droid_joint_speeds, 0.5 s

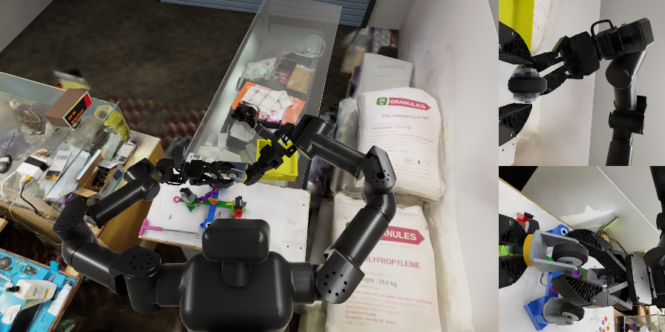R joints -109 -43 109 -92 -75 25 71, 397 -31 138, -45 69 -57, 89 27 -37, 10. L joints -63 62 -74 -108 72 -4 -49, 405 22 166, -7 -100 -4, -100 7 5, 48. Camera -159 -7 1091, 55 -3 -84, -2 -100 3

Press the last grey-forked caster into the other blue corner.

[0.00, 0.00, 0.00, 0.00, 0.00, 0.00, 0.00, 1.00, -0.01, -0.06, -0.01, -0.01, -0.02, 0.02, 0.06, 0.53]
